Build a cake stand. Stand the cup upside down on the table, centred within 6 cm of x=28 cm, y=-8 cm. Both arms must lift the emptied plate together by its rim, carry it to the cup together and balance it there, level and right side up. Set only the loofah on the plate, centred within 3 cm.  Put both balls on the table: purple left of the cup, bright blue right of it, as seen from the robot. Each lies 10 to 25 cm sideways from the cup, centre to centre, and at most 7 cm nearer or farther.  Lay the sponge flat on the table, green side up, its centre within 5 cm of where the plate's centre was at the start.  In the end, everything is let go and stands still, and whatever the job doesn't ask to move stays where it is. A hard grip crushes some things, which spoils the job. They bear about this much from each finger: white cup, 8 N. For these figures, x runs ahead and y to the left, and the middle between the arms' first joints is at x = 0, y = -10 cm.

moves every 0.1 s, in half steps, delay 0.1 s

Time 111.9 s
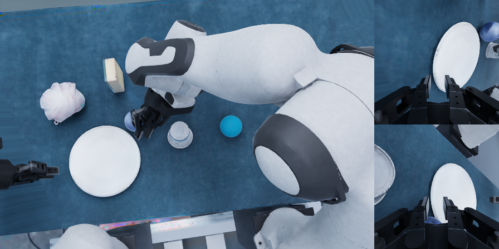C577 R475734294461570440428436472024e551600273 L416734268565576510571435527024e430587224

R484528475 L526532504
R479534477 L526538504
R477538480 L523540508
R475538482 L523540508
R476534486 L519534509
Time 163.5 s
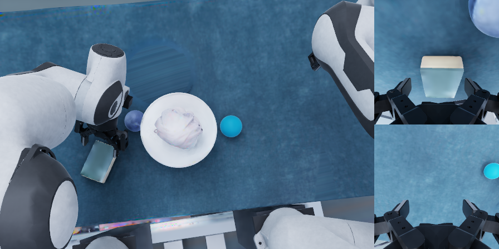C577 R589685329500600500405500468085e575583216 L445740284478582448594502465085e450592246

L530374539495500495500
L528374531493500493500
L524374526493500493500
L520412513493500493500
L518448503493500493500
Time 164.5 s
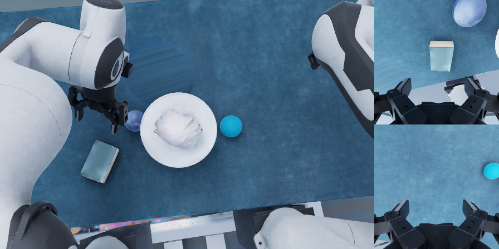C577 R589685329500600500405500468085e575583216 L449711295478583448594503465085e454586233

L506500499
L504500503
L501502504
L499502504
hold
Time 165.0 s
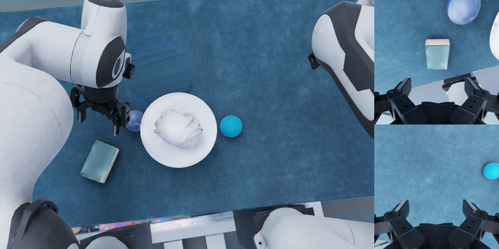C577 R589685329500600500405500468085e575583216 L451711294480582446593500464085e454586233

hold
hold
hold
hold
hold
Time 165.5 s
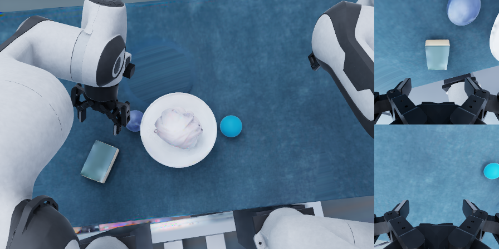C577 R589685329500600500405500468085e575583216 L451712294480582446594500465085e454586234

hold
hold
hold
hold
hold
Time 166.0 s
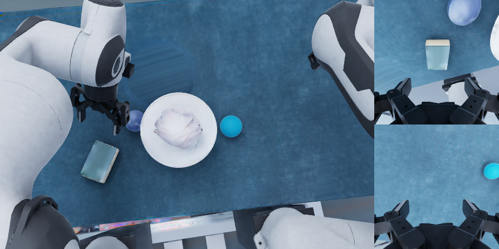C577 R589685329500600500405500468085e575583216 L450712294480582446594500465085e453586234

hold
hold
hold
hold
hold
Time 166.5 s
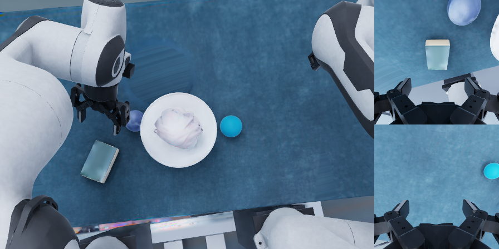C577 R589685329500600500405500468085e575583216 L450712294480582446594500465085e453586234

done
